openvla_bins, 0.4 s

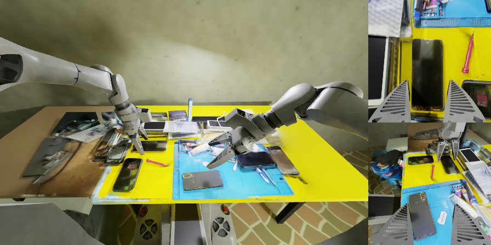R 104 124 579, -64 54 55, 18 -60 78, 104. L -206 117 762, 20 78 60, 3 61 -79, 96. Base. Camera 575, 1 -80 -61

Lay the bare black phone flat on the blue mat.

128 128 128 128 128 128 224 128 128 129 128 128 127 78 128 128 128
